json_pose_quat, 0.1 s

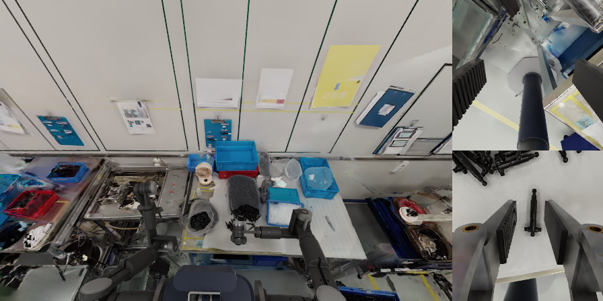R 401 -131 47, 38 -7 -92, -20 -98 -1, 27. L 448 411 161, -6 -2 -100, 64 -77 -3, 74. Camera -49 -49 1315, 70 1 -71, 2 -100 1
{"right": {"position": [0.401, -0.131, 0.047], "rotation": [0.016, 0.975, -0.101, 0.195], "gripper": 0.027}, "left": {"position": [0.448, 0.411, 0.161], "rotation": [0.003, -0.939, -0.343, 0.032], "gripper": 0.074}}

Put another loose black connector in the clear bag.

{"right": {"position": [0.401, -0.132, 0.044], "rotation": [0.015, 0.975, -0.103, 0.194], "gripper": 0.029}}
